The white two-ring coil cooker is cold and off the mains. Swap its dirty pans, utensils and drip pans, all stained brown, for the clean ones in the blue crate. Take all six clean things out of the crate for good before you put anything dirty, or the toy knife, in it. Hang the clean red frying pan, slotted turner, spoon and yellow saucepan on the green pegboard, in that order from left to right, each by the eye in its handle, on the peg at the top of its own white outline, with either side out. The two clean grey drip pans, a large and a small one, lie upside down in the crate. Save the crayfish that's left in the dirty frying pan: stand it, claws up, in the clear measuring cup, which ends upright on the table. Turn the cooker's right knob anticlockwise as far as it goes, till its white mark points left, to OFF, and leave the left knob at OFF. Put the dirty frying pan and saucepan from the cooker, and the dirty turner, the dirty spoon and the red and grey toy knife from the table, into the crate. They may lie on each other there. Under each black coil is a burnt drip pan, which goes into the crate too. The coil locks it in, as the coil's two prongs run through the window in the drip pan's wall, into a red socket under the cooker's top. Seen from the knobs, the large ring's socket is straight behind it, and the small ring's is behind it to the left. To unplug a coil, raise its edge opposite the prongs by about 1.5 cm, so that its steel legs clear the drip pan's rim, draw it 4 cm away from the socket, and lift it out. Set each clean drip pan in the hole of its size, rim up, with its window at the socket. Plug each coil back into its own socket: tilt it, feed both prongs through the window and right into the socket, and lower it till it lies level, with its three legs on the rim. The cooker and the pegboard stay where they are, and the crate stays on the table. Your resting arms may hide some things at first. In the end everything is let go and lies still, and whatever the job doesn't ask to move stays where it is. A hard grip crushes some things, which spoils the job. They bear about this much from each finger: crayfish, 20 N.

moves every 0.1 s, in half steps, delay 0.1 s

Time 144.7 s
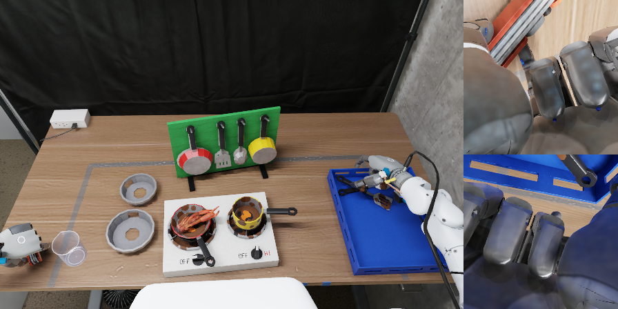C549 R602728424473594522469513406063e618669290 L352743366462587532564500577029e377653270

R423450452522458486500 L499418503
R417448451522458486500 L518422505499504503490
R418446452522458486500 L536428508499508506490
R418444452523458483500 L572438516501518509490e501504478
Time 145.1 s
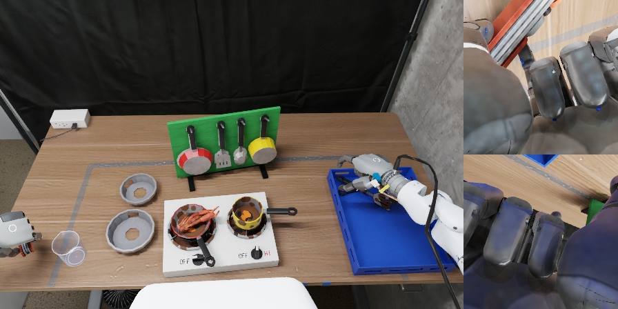C549 R585717415475592529501530405063e622663285 L355729366461587531565502576029e375648266

R418444452522458482500 L597444522502522511490e503512482
R414442453523460481500 L616448526505526511490
R415440454523460481500e504494491 L618448530506528513490
R412438454522460479500e501502494 L621458523506530513490
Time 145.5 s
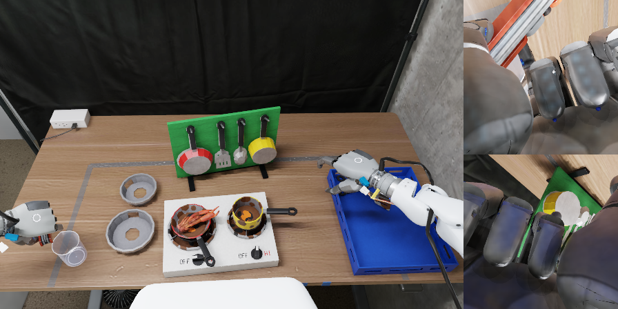C549 R568706405478590537534542416063e624657283 L376720370460583538576508564029e375648264

R414434457524462478500 L621460523507530512490
R412430458525462475500 L624462524510530512490
R412434454523462473500 L623468522510532512490
R410434455523464473500e499498517 L624472521512532511490
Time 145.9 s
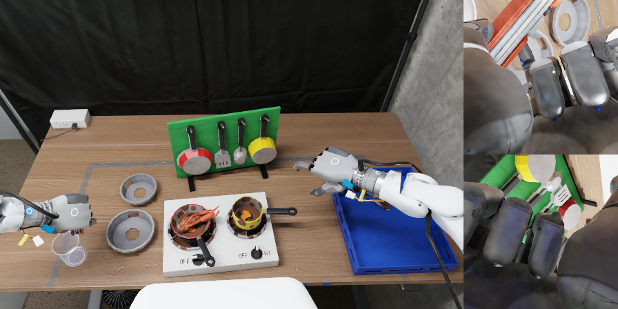C549 R551695396483587546562546436063e625655284 L400713374462577551587512547029e375647267

R410434455524464471500e495502527 L623474522515532512490
R408434463523468473500 L626478520516532511490
R410444469522470475500 L625478518518532510490e501498535
R416476487514480482500e489504554 L624480517519532507490e500504538
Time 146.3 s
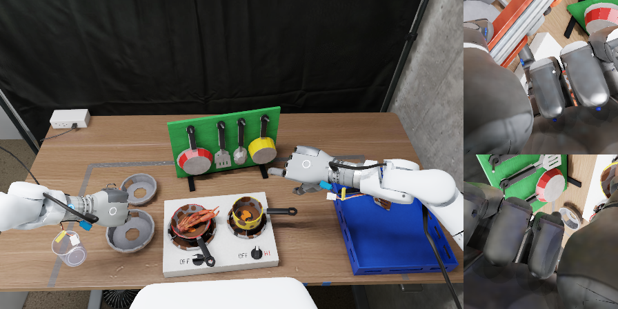C549 R533684388489582555582539458063e624653290 L424709378469567567594515529029e375643273

R423500501510488489500e476540560 L629476521522532505490
R434506508505492497500 L627476522523532507490
R454504510 L624482517523532507490
R479502508 L620486519527532505490e520586551
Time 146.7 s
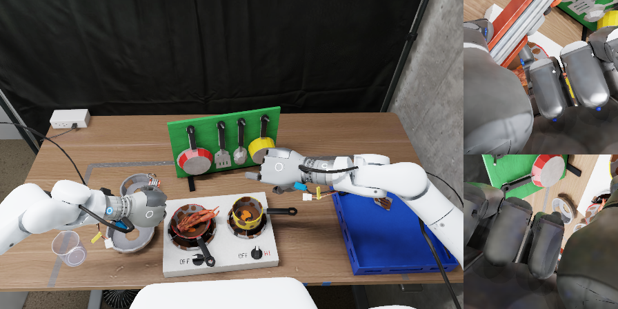C549 R522685389491581558586536464063e621656298 L448705383482554582598517511029e376645281

R491500501e490518506 L632484519526532500490e532606551
Re492518503 L640486516526532496490
L637490515528534496490
R502498503 L630498511526532496490
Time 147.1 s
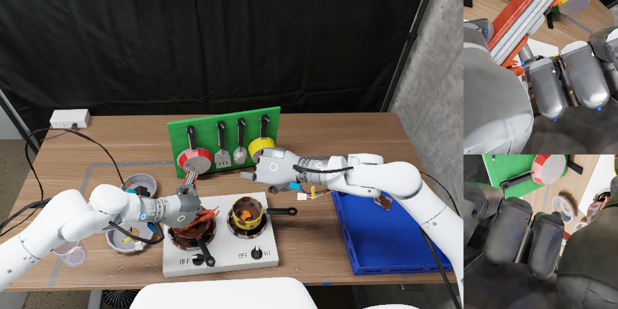C549 R520685389490581558586536465063e620659300 L473702388501535594598517493029e381659291

L625502507524530497490
L592502504517522497490
L564504500510514496490
L525502503506506499490
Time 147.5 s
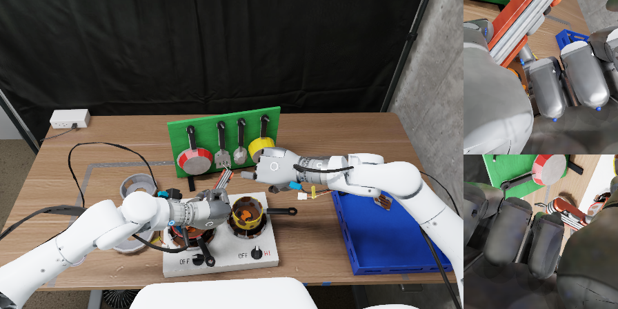C549 R521685389490581558586536464063e620659300 L492702390516521596596517480029e386667296

L509502499
hold
hold
hold
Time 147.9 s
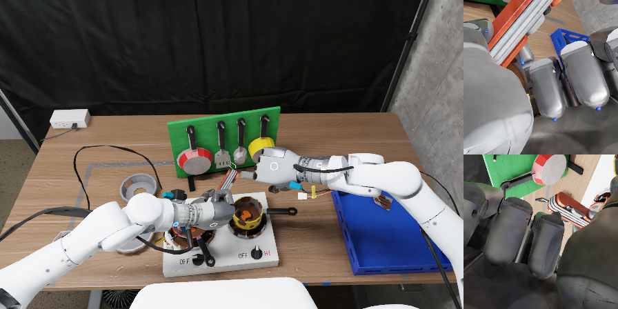C549 R521685389490581558586536464063e619660301 L493703390517521596596517479029e387668297

hold
R488502503
R477504505
R452508506
R434510511498500501500
R424512510
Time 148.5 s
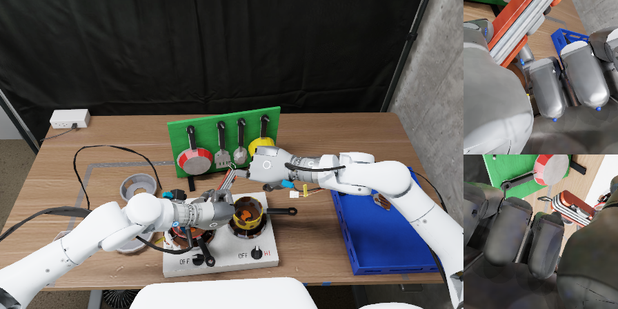C549 R514687392491581558586536463063e616663306 L493703390517521596596517479029e387668297

R423514513
R442522517
R460528518
R480530517
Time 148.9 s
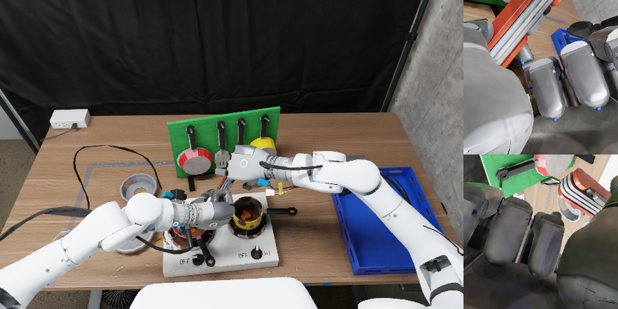C549 R503691396491581558586536464063e609669313 L493703390517521596596517479029e387668297

R487528513
R495518508
R497512502
R497506499498500501460
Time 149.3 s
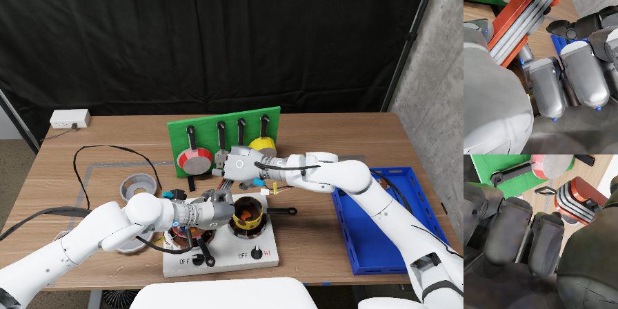C549 R501694399491581558586536464063e606671314 L493703390517521596596517479029e387668297

R496504498498500501460
R498502497498500501464
R499502498498500501474
R499502498498500501474
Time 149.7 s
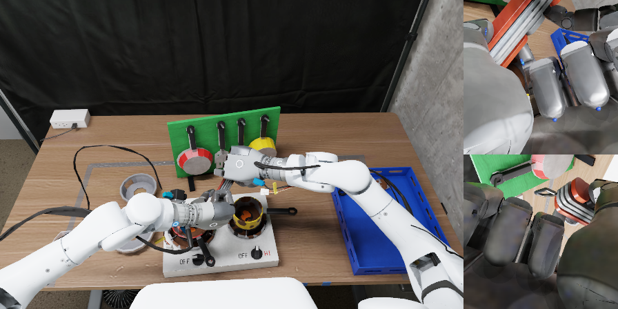C549 R501694399490581558586536463028e606671314 L493703390517521596596517479029e387668297

R499502498498500501474
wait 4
L500500500500500500525
L500500500500500500525
L500500500500500500519
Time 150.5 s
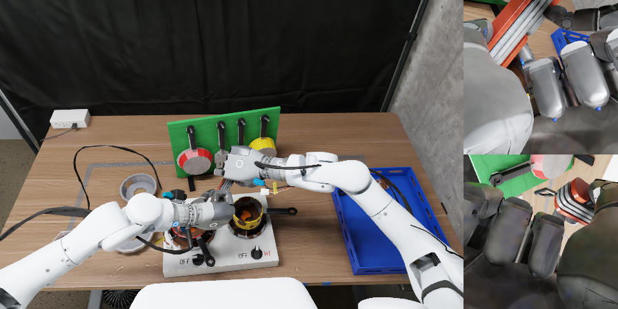C549 R501695398490582557585537463028e606671314 L493703390517521596596517479047e387668297

hold
hold
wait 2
L498498489
L495494477
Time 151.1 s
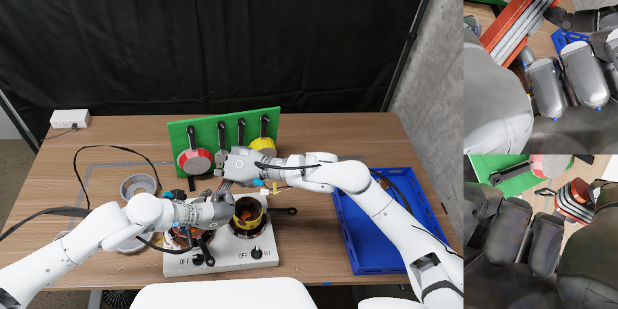C549 R501695398490581557585537463028e606671314 L493703389517521596596517479049e386666296

L484482463
L472472456
L457456466
L447448476
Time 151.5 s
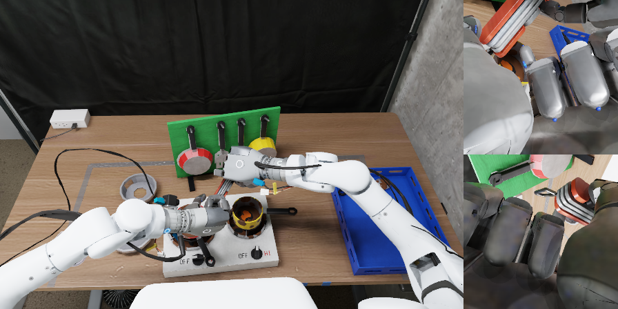C549 R501695398490581557585537463028e606671314 L488698382518522596596516479049e381658290

L439446486
L440448488
L454462491e485436457
L466478495e496476467
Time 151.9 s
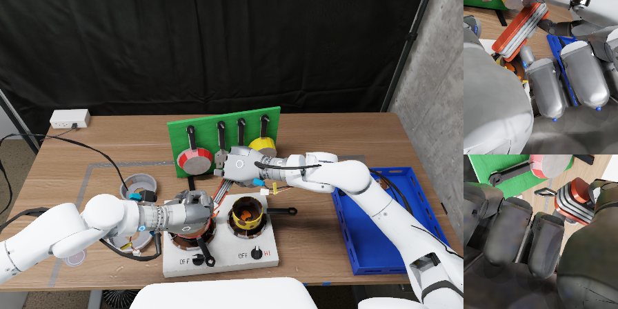C549 R501695398490581557585537463028e606671314 L477687379518520596596517479049e375642282

L483492496
L496498498
hold
hold
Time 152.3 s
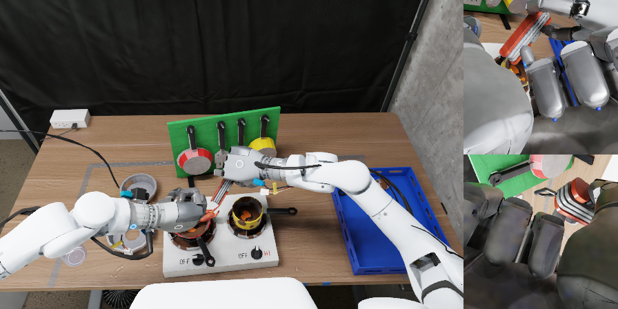C549 R501695398490581557585537463028e606671314 L475686379517520596596517479049e374640279

hold
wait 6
R517504501496504500490 L500502500495496496500
R534506502492508503490 L499502498490492492500
R574512508485520507490 L500502500480486484500e509560504
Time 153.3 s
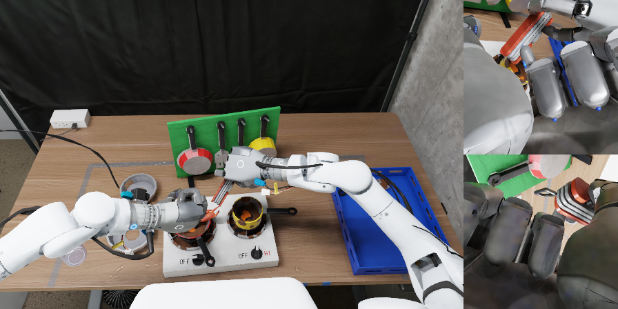C549 R504695398490583555584536460028e609670312 L475687378515524596597514481049e375643279

R601518507479528511490 L500500500472480478500e514582508
R621526509474532512490 L502494503469476473500
R626532508474532512490 L499494506469476473500
R628536509475534513490 L495496508468474475500e519554519
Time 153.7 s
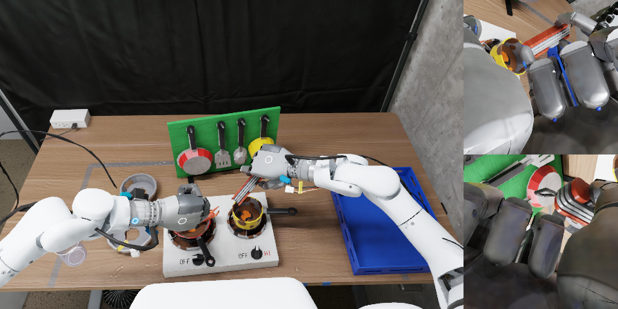C549 R525698399492590542571535439028e616665301 L476688376507545589600493496049e377654281

R627540507475534513490 L495498508466474476500e521552522
R626546506477534512490 L498494508466474476500
R625548507477534512490 L494498509465472477500
R623550503477536512490 L493500507464472480500
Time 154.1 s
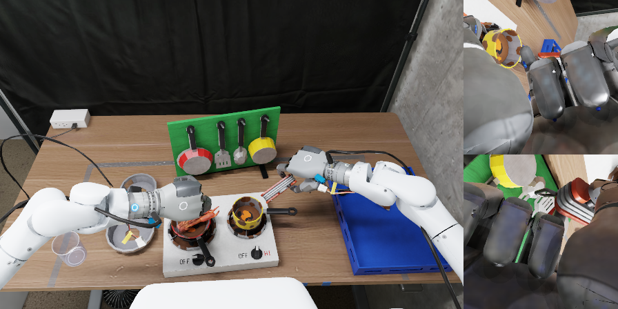C549 R548705401490595529551530419028e621661290 L476688376501567574596478519049e380660284

R624550505477536512490 L491500508464472480500
R623550503480534513490e499514465 L491500508464472480500
R624550505481536512490e497518469 L488504507463472483500
R618550504483536515490 L488506507464470485500
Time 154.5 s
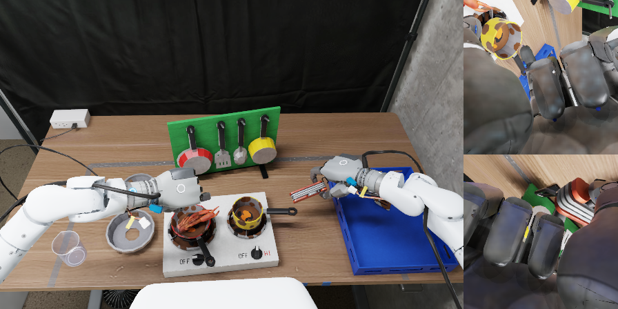C549 R572715402487598518527521406028e622661284 L475688376500585553586473544049e380660286

R618552504482536513490 L488506507464466485500
R615556503482536513490 L490512504467464485500
R615556506486534511490 L491518501470462486500
R614560504487534513490 L497524492474460485500
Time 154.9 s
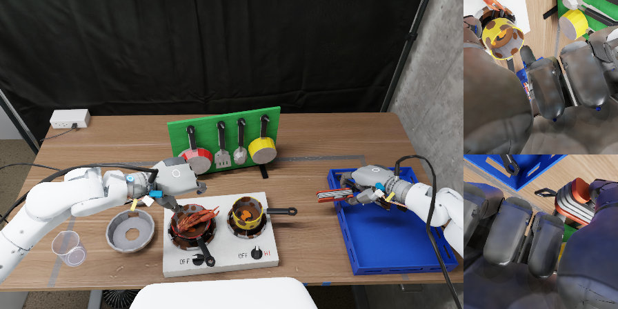C549 R595725403481598511501511401028e622664281 L473690376499595531568479570049e381661285

R609562505487534513490 L499526491477458486500
R590564505490530511490 L504532483480456484500
R573564504493524507490 L505534482483454485500
R542562502496514505490 L509540478485456483500
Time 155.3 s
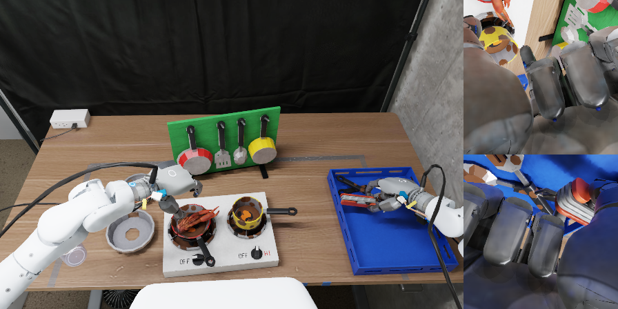C549 R614738404476597508480503402028e620668283 L472696376500598517539484591049e383668278

R518560503498508504490 L514544477488456481500
R502552503 L516548473487454480500
R499544503 L520550468489454479500
R498526504 L523550469491456478500
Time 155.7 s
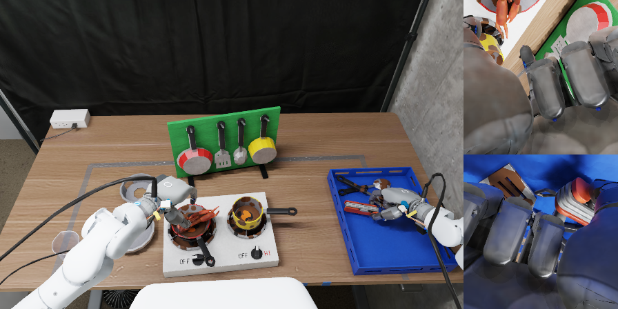C549 R617748404475597508477502403028e617671287 L472703374507599514503485599049e391680269

R499514503 L526556467488458474500
R499504503 L526554470491458475500
L524554471492460476500
L522546475491472482500
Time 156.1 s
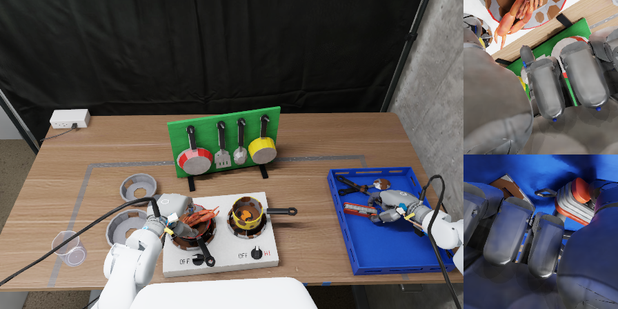C549 R617750404475596508477502403028e616672288 L474712370518597516470490595049e404691261

L516536480493482488500
L506518491497490495500
L504510495
hold
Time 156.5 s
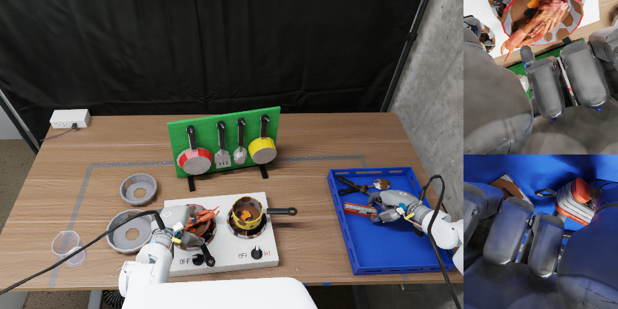C549 R617750404475596508477502403028e616672288 L477716368522597514463495593049e411695256

hold
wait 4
R500500500500500500516
R500500500500500500516
R500500500500500500514
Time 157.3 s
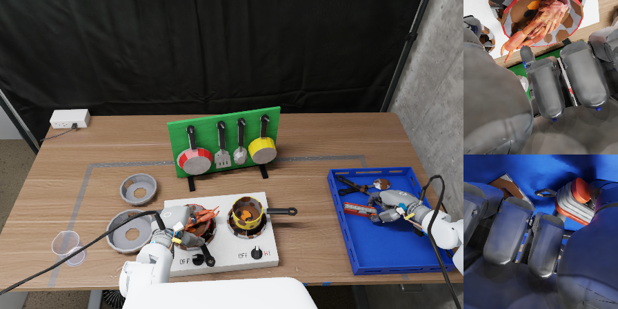C549 R617750404475596508477502403037e616672288 L477716368522597514462495593049e412695256

hold
hold
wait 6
L503502512499500503500
L507504522497500507500
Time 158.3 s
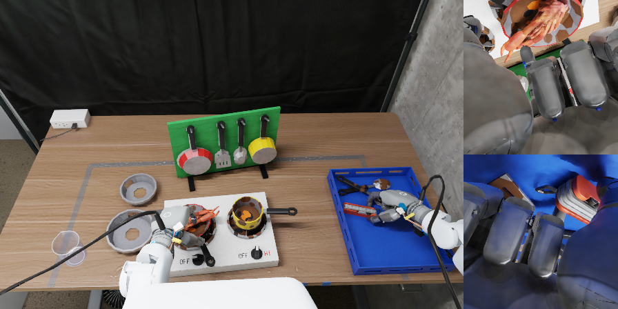C549 R617750404475596508477502403040e616672288 L476717368521597514462495592049e413696259

L514506545493502516500
L520508565493502523500
L525506577493502523500
L526510576492502521500
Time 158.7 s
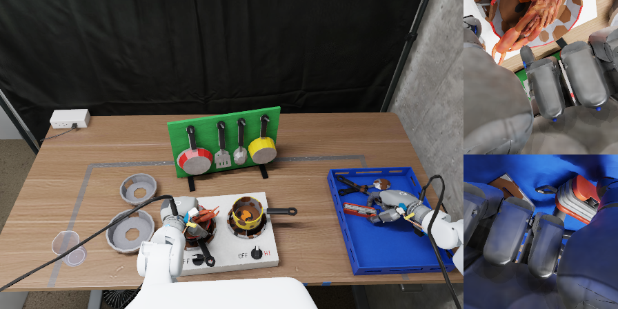C549 R617750404475596508477502403040e616672288 L479720378507600507463496593049e420700272

L520518558496502517500
L513526539497502511500
L506534517499502506500
L501530509e514506484
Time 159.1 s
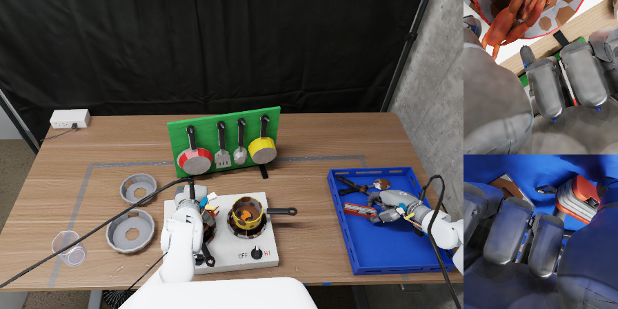C549 R617750404475596508477502403040e616672288 L482724387498600505464495593049e427701282

L499524498e513506480
L498516497
L497506499498498501494
L498502501500498500494
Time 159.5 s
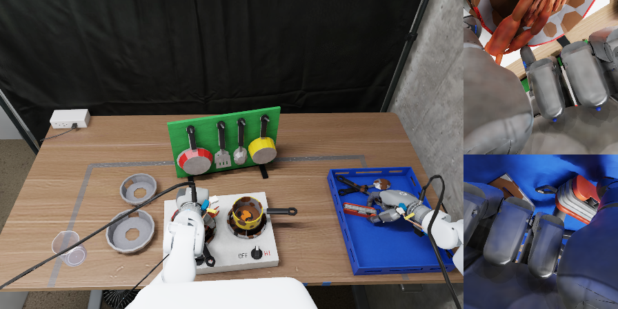C549 R617750404475596508477502403040e616672288 L482728387498600504464495593048e428702280

L499500503500500500488
L500500500500500500488
L500500500500500500488
L498500501500500500488
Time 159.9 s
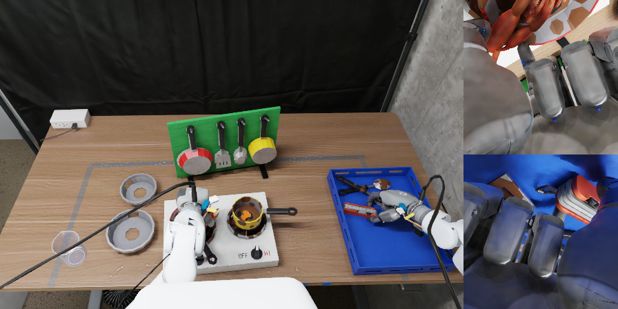C549 R617750404475596508477502403040e616672288 L482728387498600505464495593029e428702280

L500500500500500500488
L498500501500500500488
L498500501500500500488
L498500501500500500494
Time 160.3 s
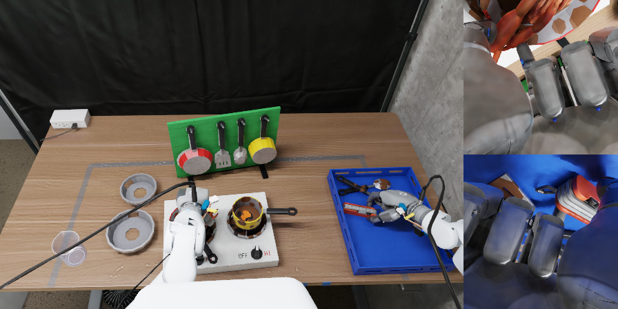C549 R617750404475596508477502403040e616672288 L482728387498600505464495593025e428702280

L500500500500500500494
L500500500500500500494
L500500500500500500489
L501506494497500499492
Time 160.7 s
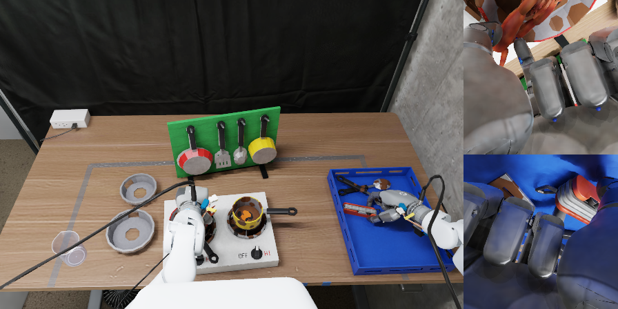C549 R617750404475596508477502403040e616672288 L481727388498600506464494593013e428702280

L501506494497500499493
L501504497500500500495
L501502497500500500495
L501502497500500500495
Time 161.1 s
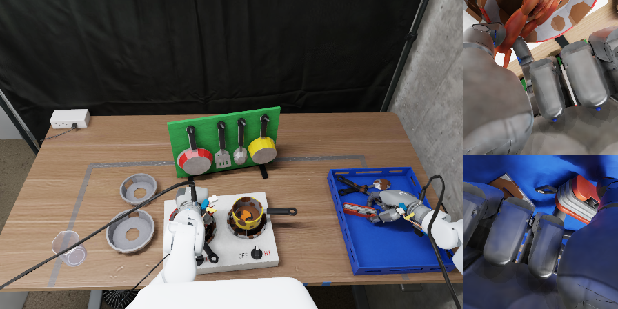C549 R617750404475596508477502403040e616672288 L481727387498600505464494593010e428702280

L501502497498500501504
L501500497
L502496499
L502488499
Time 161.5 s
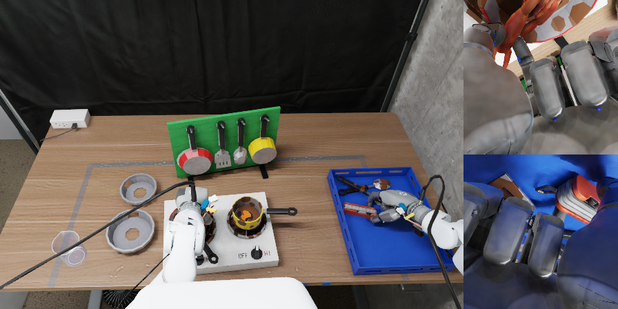C549 R617750404475596508477502403040e616672288 L481727387498600504464495593010e428702280

L503478501
L502464503
L503452508e517502504
L502456511506500499500e521504499
